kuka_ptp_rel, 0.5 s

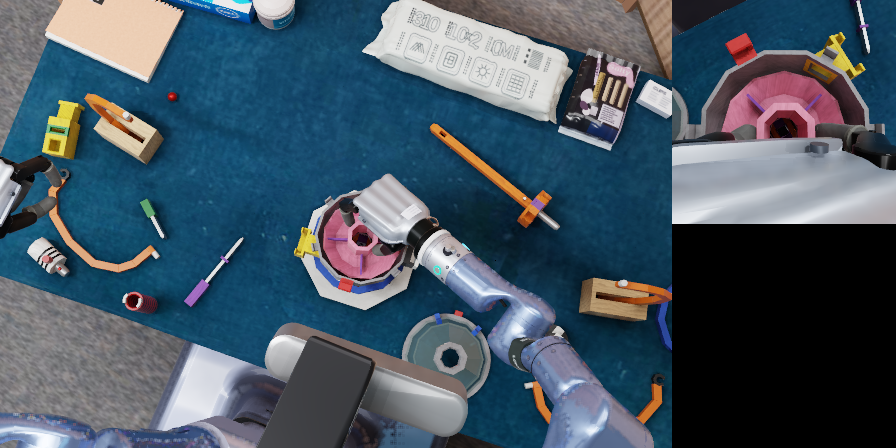R joints 75 -72 6 -80 -106 33 42, 402 0 167, -43 25 -87, 46 89 2, 46, tips -23 74 135, -29 137 135, -29 84 76, -47 87 73, -63 88 64. L joints 6 -36 -7 -108 97 86 -22, 287 420 310, 33 -65 -69, 91 3 41, 14, tips 32 90 131, 37 125 129, 36 85 76, 53 87 71, 71 91 66. Camera 214 -22 1363, 16 6 -99, 35 -94 0

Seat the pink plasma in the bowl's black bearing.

R: PTP_REL {A1 -0.06, A2 -0.42, A3 -0.02, A4 0.31, A5 0.07, A6 0.02, A7 -0.16}
R: GRIP(57.1)
L: GRIP(20.0)
